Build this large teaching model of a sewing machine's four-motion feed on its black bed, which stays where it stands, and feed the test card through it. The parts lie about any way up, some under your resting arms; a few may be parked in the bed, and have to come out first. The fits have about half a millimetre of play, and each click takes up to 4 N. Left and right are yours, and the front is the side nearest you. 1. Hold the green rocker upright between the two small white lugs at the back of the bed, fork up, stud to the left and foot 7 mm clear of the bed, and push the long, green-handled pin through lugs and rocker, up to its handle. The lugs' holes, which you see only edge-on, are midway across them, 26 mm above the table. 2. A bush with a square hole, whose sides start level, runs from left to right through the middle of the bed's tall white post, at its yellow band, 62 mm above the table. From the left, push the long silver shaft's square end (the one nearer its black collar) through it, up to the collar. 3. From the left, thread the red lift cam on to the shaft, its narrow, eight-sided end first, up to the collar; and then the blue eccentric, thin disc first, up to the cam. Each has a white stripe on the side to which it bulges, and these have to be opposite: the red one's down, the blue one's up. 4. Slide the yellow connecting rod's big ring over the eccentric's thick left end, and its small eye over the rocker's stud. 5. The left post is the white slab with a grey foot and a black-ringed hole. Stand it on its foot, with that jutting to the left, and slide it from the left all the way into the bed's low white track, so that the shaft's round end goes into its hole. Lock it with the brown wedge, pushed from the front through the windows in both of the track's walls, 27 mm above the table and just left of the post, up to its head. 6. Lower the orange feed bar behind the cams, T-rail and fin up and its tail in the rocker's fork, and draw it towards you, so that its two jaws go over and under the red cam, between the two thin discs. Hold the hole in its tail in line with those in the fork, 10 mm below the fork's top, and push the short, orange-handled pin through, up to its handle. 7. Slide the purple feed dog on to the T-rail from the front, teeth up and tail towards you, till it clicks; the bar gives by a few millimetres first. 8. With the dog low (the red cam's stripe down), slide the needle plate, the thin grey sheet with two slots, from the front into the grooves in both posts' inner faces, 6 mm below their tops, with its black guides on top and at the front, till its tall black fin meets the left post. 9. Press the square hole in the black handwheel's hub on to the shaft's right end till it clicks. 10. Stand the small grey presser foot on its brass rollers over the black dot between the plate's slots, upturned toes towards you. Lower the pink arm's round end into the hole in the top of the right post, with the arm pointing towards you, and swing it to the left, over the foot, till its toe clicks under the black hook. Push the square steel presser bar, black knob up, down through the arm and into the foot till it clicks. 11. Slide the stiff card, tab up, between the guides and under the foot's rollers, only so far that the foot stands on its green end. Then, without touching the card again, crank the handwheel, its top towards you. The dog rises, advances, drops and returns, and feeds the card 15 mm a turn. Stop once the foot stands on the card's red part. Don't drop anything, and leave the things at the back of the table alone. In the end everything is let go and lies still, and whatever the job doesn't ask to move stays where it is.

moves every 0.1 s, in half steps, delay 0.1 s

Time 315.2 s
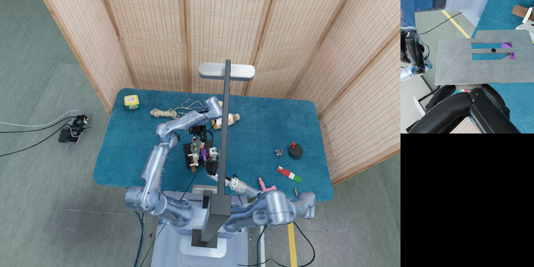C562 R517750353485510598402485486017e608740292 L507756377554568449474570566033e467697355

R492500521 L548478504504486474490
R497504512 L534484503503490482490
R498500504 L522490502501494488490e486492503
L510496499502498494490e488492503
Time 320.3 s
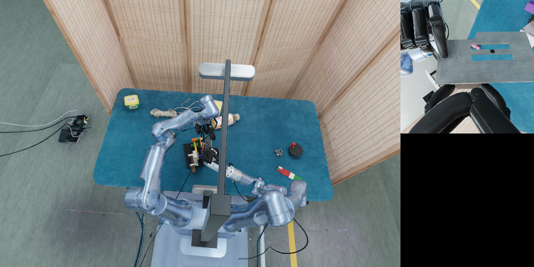C562 R514751367485509599402485487002e603741304 L517752379570557458480573566037e464697355

hold
L504496506
L507490514
L510480527
L513474539
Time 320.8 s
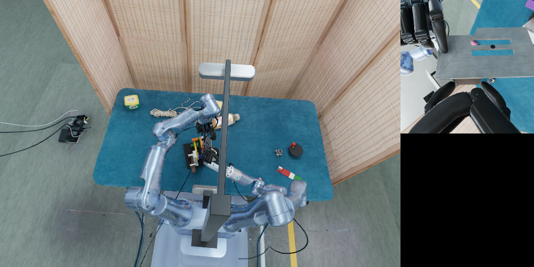C562 R514751367485509599402485487002e603741304 L518751380570557457481573566037e466695355

L515470545
L517470545
L513478533
L509484519
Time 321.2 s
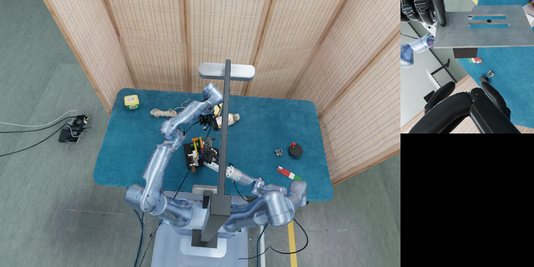C562 R514751367485509599402485487002e603741304 L521746389570557457481573566037e474688352

L503492510
L502496504
hold
hold
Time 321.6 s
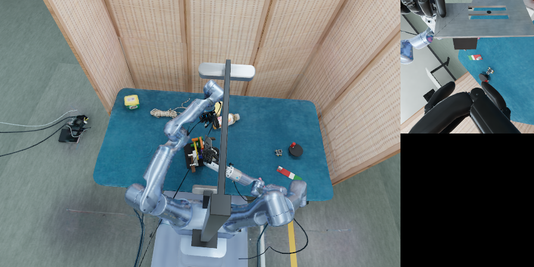C562 R514751367485509599402485487002e603741304 L522744390570557457481573566037e476685351

hold
R493502490507494485500 L477500508508514497500
R489506481516488473500 L451500516516528495500
R488516471525482458500 L420500524521540490500
R485522463528478450500 L410498527527548488500
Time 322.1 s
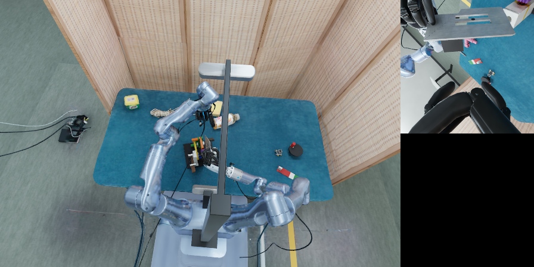C562 R512752364481503598402500481002e606736306 L515744393565559453492567574037e464690354

R487532461532476445500 L398500530531548488500
R489538459534476445500 L398502526533550487500
R495546458532476445500 L391506522535542489500
R497550456532474445500e504410554 L389508518537536489500
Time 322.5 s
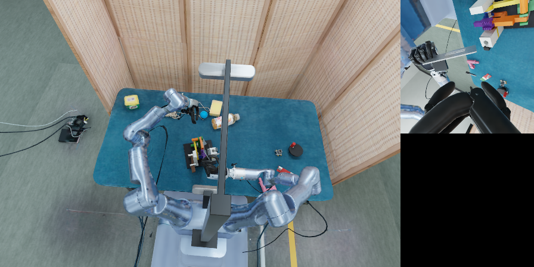C562 R509758356463491592414541470002e612722314 L493745399550568446526548584037e433701352

R501558458534474445500e492410557 L386516507539524491500
R503562460532476445500 L387520496539510491500
R505568460532476445500 L389528486542500493500
R507570457534474445500 L390530482544492493500
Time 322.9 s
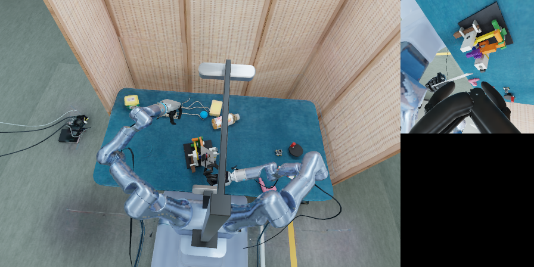C562 R509771345440489579448580472002e610705324 L466749400546581464541517590037e408718328

R509574459536474447500 L394536474544484493500
R511576461534476449500 L393538470541476491500
R514576469531478456500e459488537 L393540468541472489500
R514574475529480462500 L395538468543472489500
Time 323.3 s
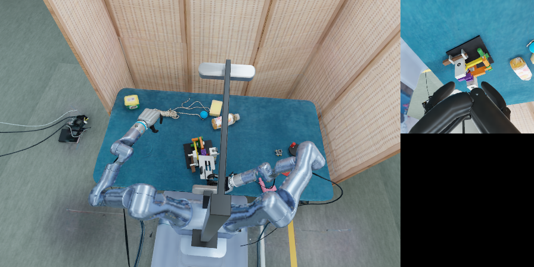C562 R510786336423495564484598488002e603699331 L443758394550586497529486595037e402733294

R512562493520486468500 L401536467541472487500e522478334
R505548508516488477500 L403534469541472485500e444378400
R502526520509494487500e479504514 L404534471537476491500
R500510524e492498505 L393538466536474493500e462428481
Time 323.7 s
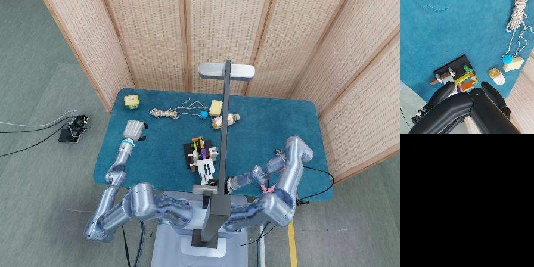C562 R511796336416501555501600500002e596699337 L428763390556578527512460591037e404730270

R500500522496506500500 L401536463532478500500e491476487
R501498508 L434526471524486502500
L463510489516492501500
R504502504 L475508494510494499500
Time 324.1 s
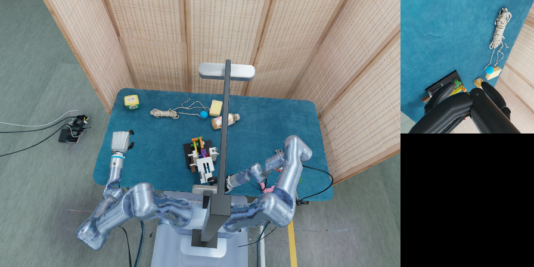C562 R511796338418501557501600498002e595699337 L413769385552572545502446584038e401725268

R504502502 L490504497506496500500
R504502504
hold
hold
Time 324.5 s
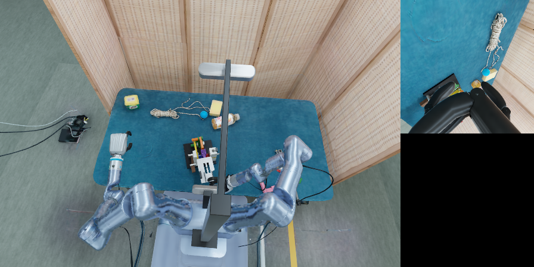C562 R511796338418502557501600498002e595699337 L411769385551570549500443582038e402727268

hold
hold
R501500486500502502500
R502500472
R495498488498502504500
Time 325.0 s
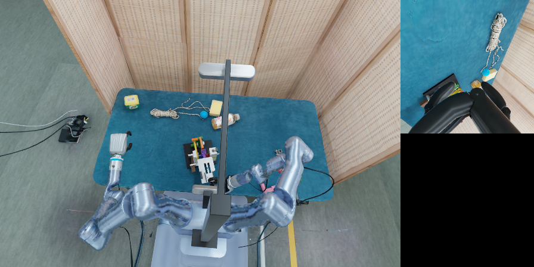C562 R512796337418501557501600499002e597700336 L411769385551570549500443582038e402727268

R493498517
R494498523
R495498512
R496500506
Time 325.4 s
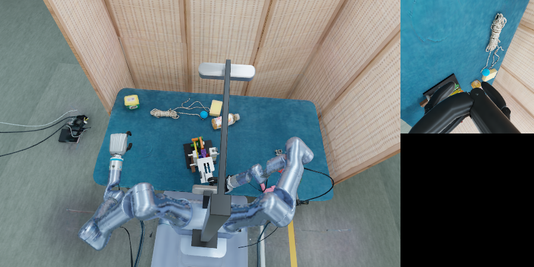C562 R511796339418500558499600498002e597701336 L411769385551570549500443582038e402727268

hold
hold
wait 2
R498500502
R498500504
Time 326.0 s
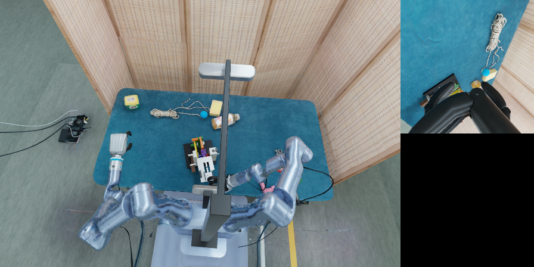C562 R511796339418500558499600498002e596700337 L411769385551570549500443582038e402727268

R498500506
R498500506
R500500506
R500500504
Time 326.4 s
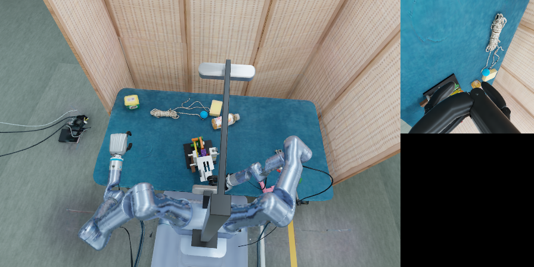C562 R510796340418500558499600498002e595700337 L411770385551570549500443582038e402727268

R500500506
R498500506
R498500506
R500500506
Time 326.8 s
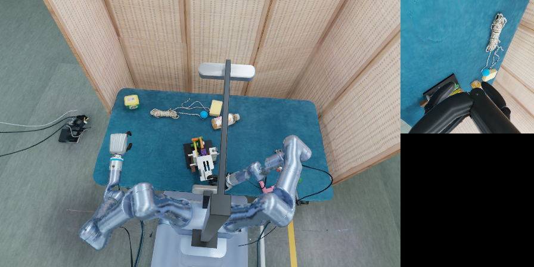C562 R510796341418500558499600498002e594699338 L411770385551570549500443582038e402727268

R500500506
R498500506
R498500506
R500500506
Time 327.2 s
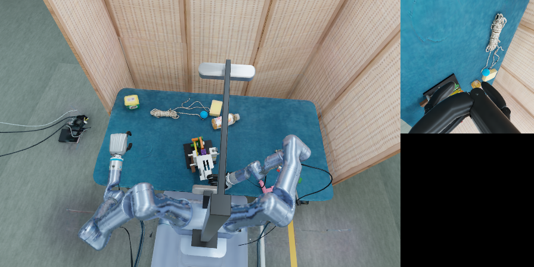C562 R510796342418500558499600498002e594699338 L411770385551570549500443582038e402727268

R500500506
R499500510
R501500508
R500500504
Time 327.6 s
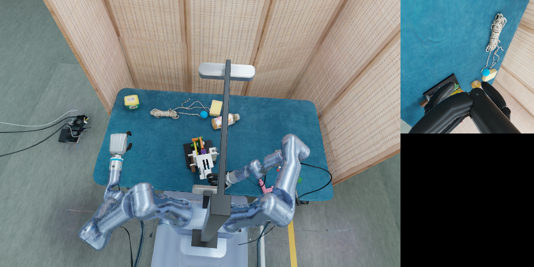C562 R510796344418500558499600498002e593698339 L411770385551570549500443582038e402727268

hold
hold
R500500506
R499500512
R499500514
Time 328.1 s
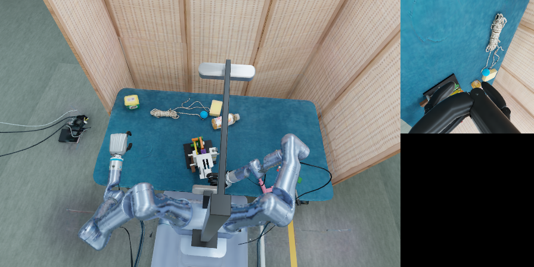C562 R510796344418500558499600498002e592698339 L411770385551570549500443582038e402727268

R499500512
R497500512
R497500512
R497500512
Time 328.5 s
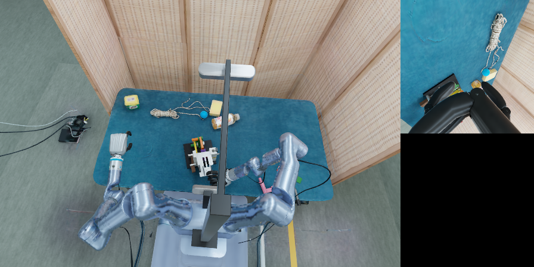C562 R509796347419500558499600498002e590697340 L411770385551570549500443582038e402727268

R497500514
R497500512
R497500512
R497500512
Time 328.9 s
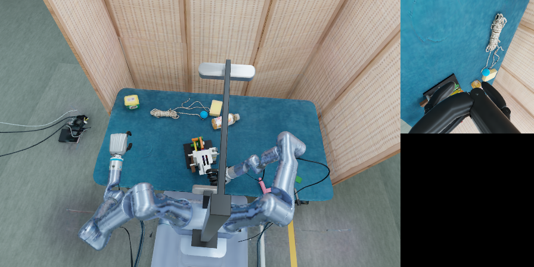C562 R509796350418500558499600498002e588696341 L411770385551570549500443582038e402727268

R497500512
R497500512
R497500512
R497500512
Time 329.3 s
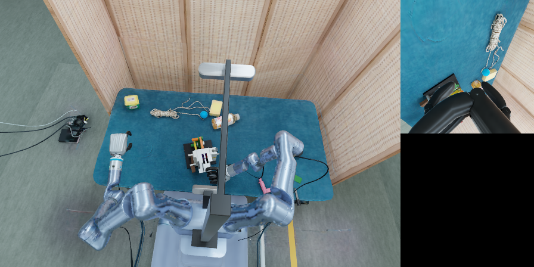C562 R508796352419500558499600498002e586695342 L411770385551570549500443582038e402727268

R497500512
R497500512
R497500510
R497500512
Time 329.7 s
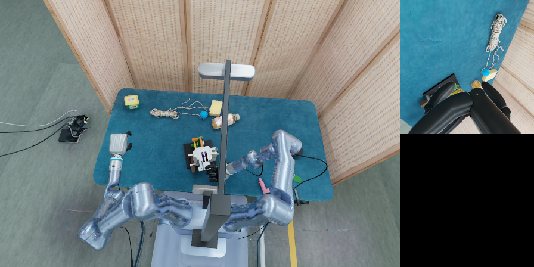C562 R508796355419500558499600498002e584694343 L411770385551570549500443582038e402727268

R497500514
R499500512
R497500510
R497500514
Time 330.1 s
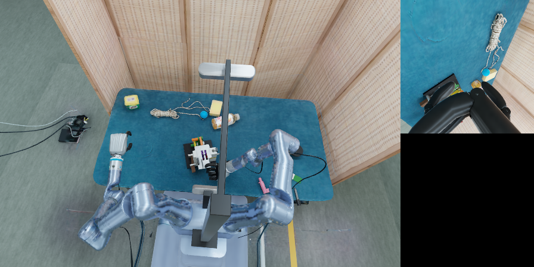C562 R507796358418500558499600498002e582694343 L411770385551570549500443582038e402727268

R497500512
R499500508
R498500506
R498500504
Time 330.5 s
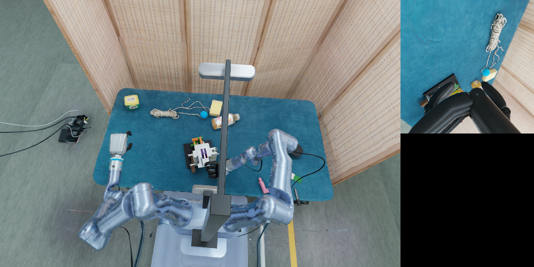C562 R507796360418500558499600498002e580693344 L411770385551570549500443582038e402727268

R498500504
R498500506
R498500506
R500500504
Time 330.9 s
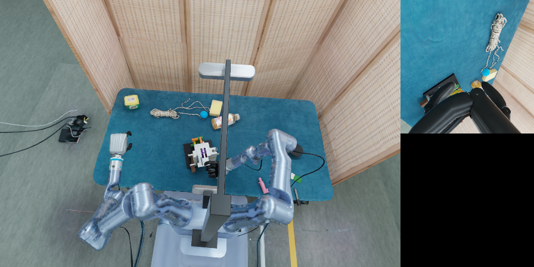C562 R507796361418500558499600498002e579693344 L411770385551570549500443582038e402727268

R500500502
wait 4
R500500504
R500500506
R500500506
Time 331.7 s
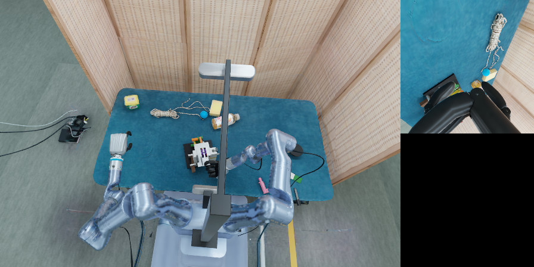C562 R507796361418500558499600498002e579693344 L411770385551570549500443582038e402727268

R500500500
hold
R502498500
hold
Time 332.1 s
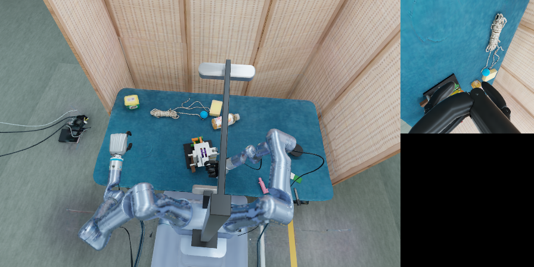C562 R507796361418500558499600498002e579693344 L411770385551570549500443582038e402727268

hold
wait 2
R500498500500500500514
R500500502500500500514
R500500502500500500507
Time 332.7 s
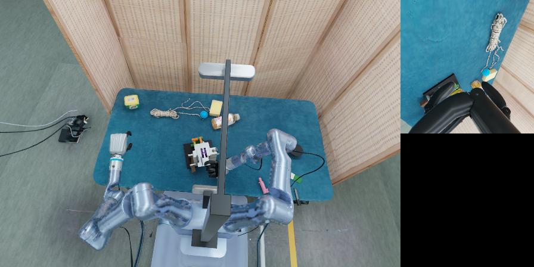C562 R507796361418500558499600498006e579693344 L411770385551570549500443582038e402727268

hold
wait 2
R506502494
R511502491
R521500484
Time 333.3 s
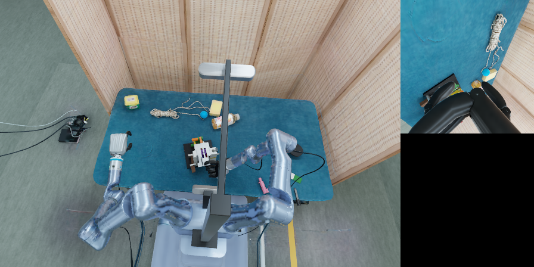C562 R508796360418501558499600498009e581693343 L411770385551570549500443582038e402727268

R529498482
R535500479
R535500481
R525500486
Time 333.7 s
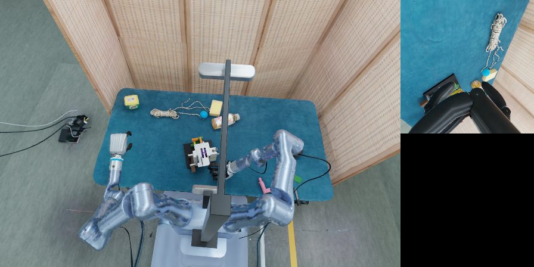C562 R513796356418500558499600498009e586693342 L411770385551570549500443582038e402727268

R517500493
R508500497
hold
hold
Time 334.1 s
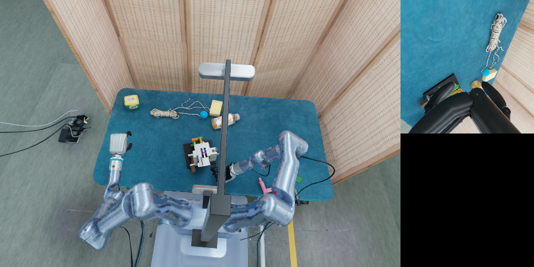C562 R516796355419500558499600498009e589693340 L411770385551570549500443582038e402727268

hold
R520500504495512508540
R541502507489526517540
R565504513484540525540
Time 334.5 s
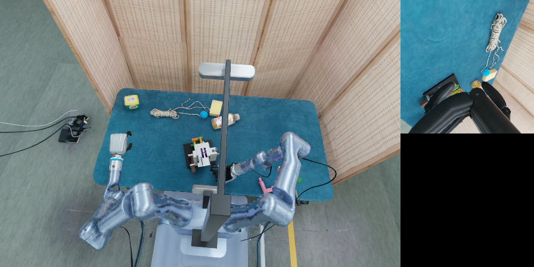C562 R518796355422499562495600495035e593695338 L411770385551570549500443582038e402727268

R575502516482548531540
R584504518480554532535
R581504516476554534519
R581504514477552536508
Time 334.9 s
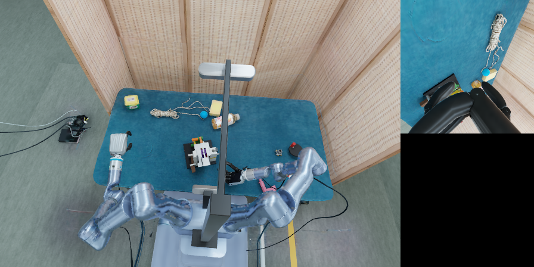C562 R534797358449495586471595488085e610705324 L411770385551570549500443582038e402727268

R579502512479552536500
R577502510477552536500
R577500510475552536500
R577500508477550536500
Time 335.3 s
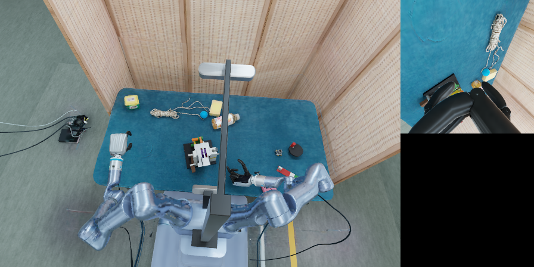C562 R551797361485502599443582490088e617714311 L411770385551570549500443582038e402727268

R577502506477548536500
R575502504475548538500
R575500504475548538500
R575500504477546538500
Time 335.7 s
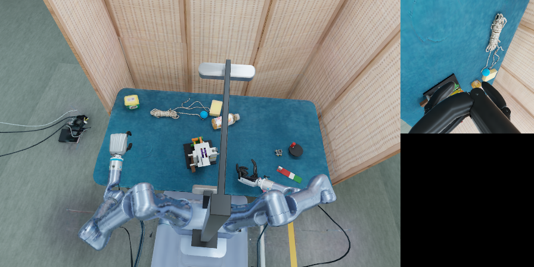C562 R567798363518521596422562501088e619719302 L411770385551570549500443582038e402727268

R575498506479546540500
R573498509479546542500
R573498511481546542500
R575498512483548539500
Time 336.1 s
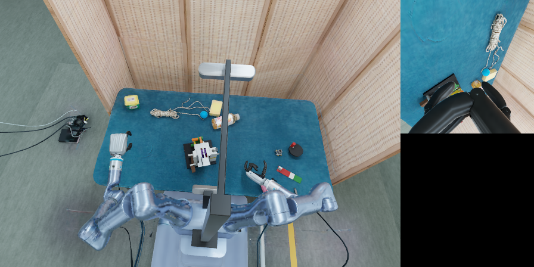C562 R582798364538546580410538521088e620721294 L411770385551570549500443582038e402727268

R575498514483548539500
R575496516483548541500
R577496516485548541500
R576498518487548541500
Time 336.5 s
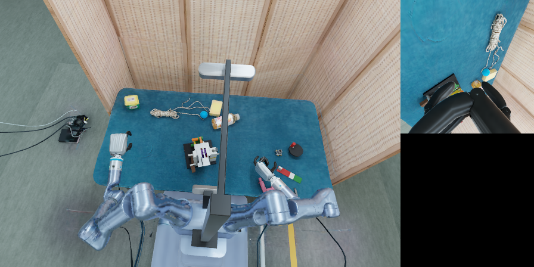C562 R597798367544568558414515548088e621721290 L411770385551570549500443582038e402727268

R574498521489548541500
R574498524491550539500
R574498524491552537500
R570498527491556537500
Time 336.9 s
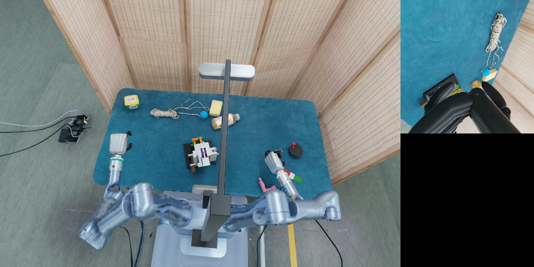C562 R612797372538585537435497576088e622720287 L411770385551570549500443582038e402727268

R570498527491556535500
R568500527493556535500
R566500529492558533500
R559500534494558533500
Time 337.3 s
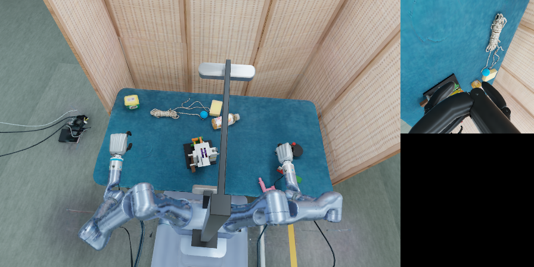C562 R627797377527594518472490596088e622720287 L411770385551570549500443582038e402727268

R553500536494558533500
R553504536494560533500
R549506536496558530500
R544512531496552524500
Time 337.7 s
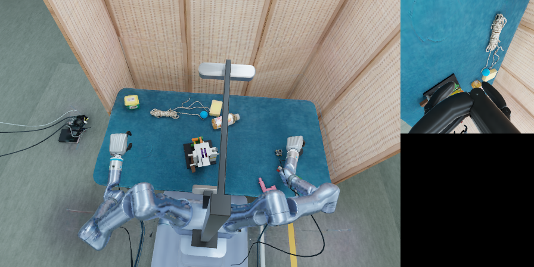C562 R639797385512599505516493598088e620720296 L411770385551570549500443582039e402727268

R536520527496546522500e472498576
R520532521497530516500e472506558
R511536515499518508500
R500538504498508504500
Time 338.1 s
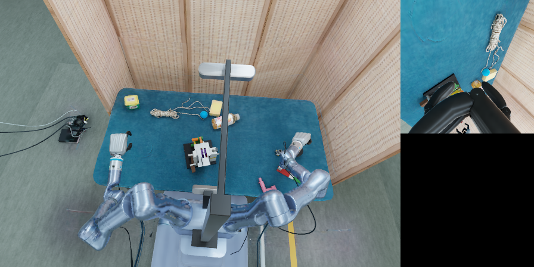C562 R647801390500600502543499590088e615721309 L411770385551570549500443582039e402727268

R494528504
R496514502
R498504500
hold
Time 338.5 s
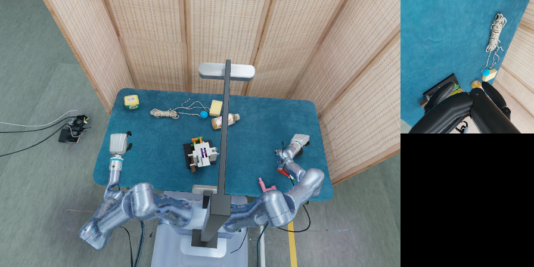C562 R647806390499600501545500589088e612724311 L411770385551570549500443582039e402727268

hold
R502502500
R506506498
R510508495
R509510491
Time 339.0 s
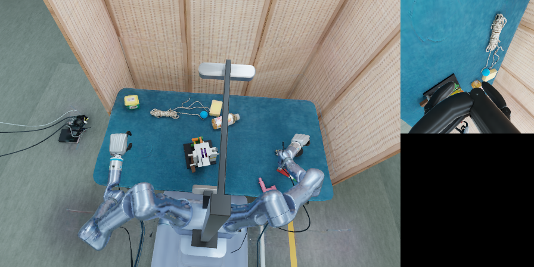C562 R648806390499600501545499589088e612725311 L411770385551570549500443582039e402727268

R510510493
R510510493
R510510493
R510510493
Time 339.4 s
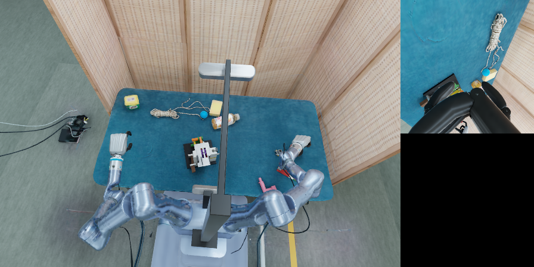C562 R649808389499600501545499589088e612725310 L411770385551570549500443582039e402727268

R508512493
R506514496
R506514496
R506512496
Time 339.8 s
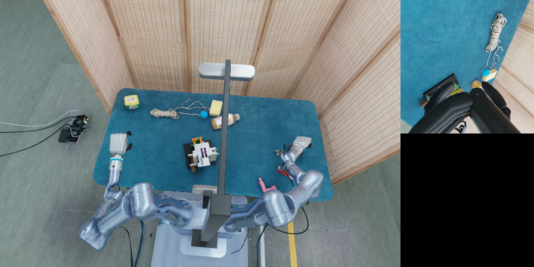C562 R651810388499600501545499589088e612727310 L411770385551570549500443582039e402727268

R504514496
R502514496
R498514498
R496514500
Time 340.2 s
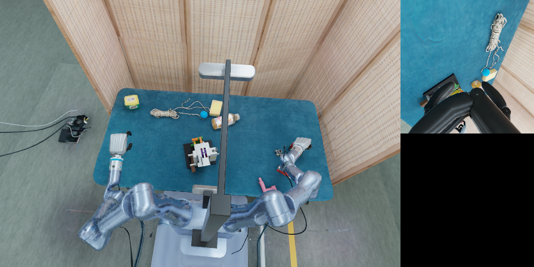C562 R651812387499600501545499589088e611728310 L411770385551570549500443582039e402727268

R494514502
R490510507
R488506507
R490502507
